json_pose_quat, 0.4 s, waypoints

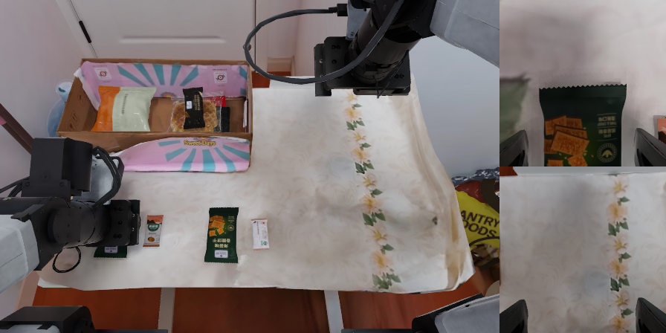R 345 -139 185, 40 -1 -92, 0 -100 1, 72. L 204 232 16, 39 1 -92, 1 -100 -1, 71. Camera -25 5 570, 52 0 -86, 0 -100 0
{"right": {"position": [0.345, -0.139, 0.185], "rotation": [0.006, 0.979, 0.000, 0.205], "gripper": 0.072}, "left": {"position": [0.204, 0.232, 0.016], "rotation": [0.005, -0.980, -0.006, -0.201], "gripper": 0.071}}

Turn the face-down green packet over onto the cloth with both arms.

{"left": {"position": [0.212, 0.232, 0.057], "rotation": [0.005, -0.975, -0.006, -0.223]}}
